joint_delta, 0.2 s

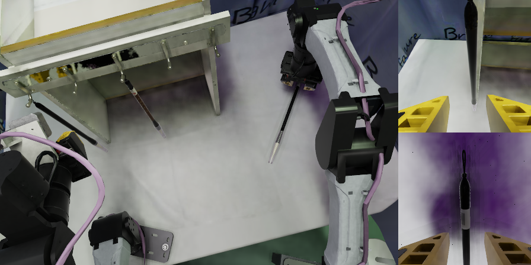R joints 15 144 131 -77 6 27, 473 -120 30, 2 -10 -99, -20 -98 9, 31. L joints 28 23 48 -54 -7 -1, 153 333 259, 72 51 -48, 56 -83 -4, 32. Camera 60 -6 719, 31 17 -93, 20 -97 -11

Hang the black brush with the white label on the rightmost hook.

R497482472534496497501 L500500500500500500499
